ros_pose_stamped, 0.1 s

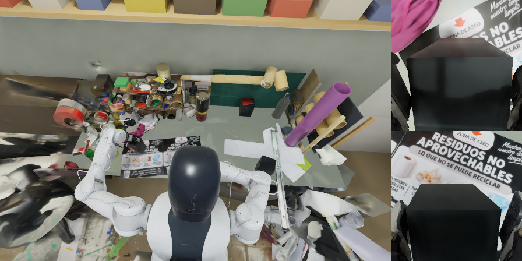R 460 49 141, 66 46 -59, 57 -82 1, 98. L 533 438 169, 47 -13 -87, -26 -97 0, 101. Camera -101 -22 1281, 54 2 -84, 5 -100 1
right_pose: {position: {x: 0.4597, y: 0.0486, z: 0.1406}, orientation: {x: -0.850, y: -0.271, z: -0.431, w: 0.133}}
right_gripper: {position: 0.0983}
left_pose: {position: {x: 0.5333, y: 0.4380, z: 0.1688}, orientation: {x: 0.960, y: -0.127, z: 0.249, w: 0.032}}
left_gripper: {position: 0.1011}

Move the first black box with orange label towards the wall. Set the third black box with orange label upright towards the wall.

right_pose: {position: {x: 0.4412, y: 0.0343, z: 0.1513}, orientation: {x: -0.815, y: -0.252, z: -0.497, w: 0.158}}
right_gripper: {position: 0.0579}
left_pose: {position: {x: 0.5354, y: 0.4370, z: 0.1729}, orientation: {x: 0.958, y: -0.128, z: 0.254, w: 0.033}}
left_gripper: {position: 0.0602}
